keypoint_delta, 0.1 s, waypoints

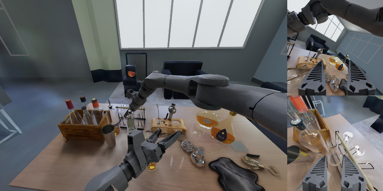R -128 531 644, -47 84 28, 52 1 85, 65. L 114 410 353, 71 8 70, 63 -52 -58, 103. Base. Camera 696, -1 50 87, 100 1 0

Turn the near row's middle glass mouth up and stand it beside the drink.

R500442501504501509498498497 L500500500504499497498503502 B500500500
